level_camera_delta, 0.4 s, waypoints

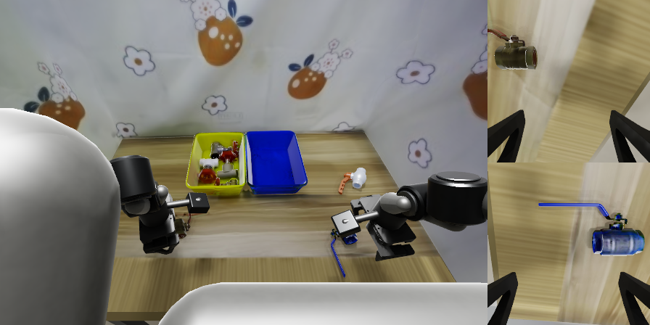R 285 516 256, 0 100 0, -16 0 99, 89. L -181 518 264, 0 100 -1, 33 0 -95, 74. Base. Camera 638, 0 72 69, 100 0 0

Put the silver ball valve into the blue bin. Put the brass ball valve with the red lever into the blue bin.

R500500500500500500500 L500500500500500500501 B520499500
